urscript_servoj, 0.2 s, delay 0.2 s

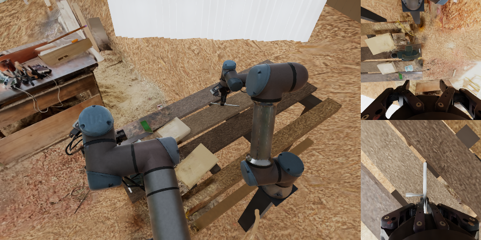R joints 65 -64 103 -128 -91 -73, 590 -437 46, 0 0 -100, -75 67 0, 10. L joints 72 -126 113 -102 -82 -14, 371 362 406, 44 0 -90, 3 100 1, 88. Camera -153 377 1056, 56 -36 -74, -54 -84 0
servoj([1.1320, -1.1230, 1.7952, -2.2348, -1.5813, -1.2711]) # right
rq_move(226) # right
servoj([1.2516, -2.1969, 1.9706, -1.7718, -1.4291, -0.2484]) # left
rq_move(0) # left

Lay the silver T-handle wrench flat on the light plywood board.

servoj([1.1350, -1.1257, 1.7939, -2.2354, -1.5812, -1.2700]) # right
rq_move(254) # right
